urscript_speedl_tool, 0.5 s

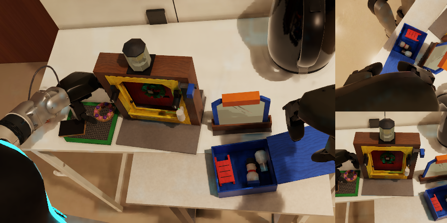R 118 520 209, -30 94 -19, -49 2 87, 30, tips -30 64 127, -27 101 122, -56 44 54. L -294 678 407, 27 94 -22, 59 1 81, 63, tips 9 48 133, 7 120 137, 43 41 59. Camera 708, -17 86 48, 98 20 0

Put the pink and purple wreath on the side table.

speedl(in_tool([0.000, 0.000, 0.000, 0.00, 0.00, 0.00]), a=5) # right
rq_move(179) # right
set_thumb([0.000, 0.000, 0.000]) # right
set_index([0.000, 0.000, 0.000]) # right
set_middle([0.000, 0.000, 0.000]) # right
speedl(in_tool([0.000, 0.000, 0.015, 0.00, 0.00, 0.00]), a=5) # left
rq_move(89) # left
set_thumb([0.000, 0.000, 0.000]) # left
set_index([0.000, 0.000, 0.000]) # left
set_middle([0.000, 0.000, 0.000]) # left
